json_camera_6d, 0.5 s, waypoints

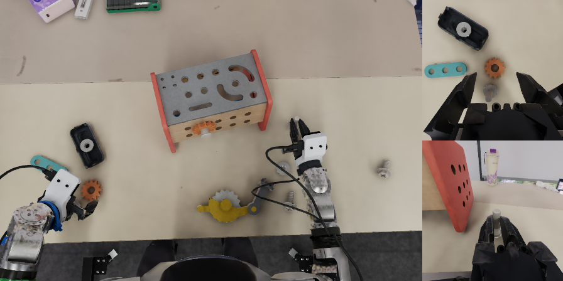R 206 -45 834, -17 -90 41, 98 -17 4, 12. L -296 124 788, 23 -19 95, 87 48 -11, 71. Camera 847, 1 -26 -97
{"right": {"position": [0.206, -0.045, 0.834], "rotation": [-0.037, -0.408, -0.912, 0.984, -0.172, 0.037], "gripper": 0.012}, "left": {"position": [-0.296, 0.124, 0.788], "rotation": [0.437, -0.856, -0.277, 0.869, 0.481, -0.115], "gripper": 0.071}}

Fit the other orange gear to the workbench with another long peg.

{"right": {"position": [0.240, -0.030, 0.774], "rotation": [-0.040, -0.844, -0.534, 0.994, -0.088, 0.066], "gripper": 0.007}, "left": {"position": [-0.296, 0.124, 0.788], "rotation": [0.437, -0.856, -0.275, 0.869, 0.480, -0.116], "gripper": 0.072}}
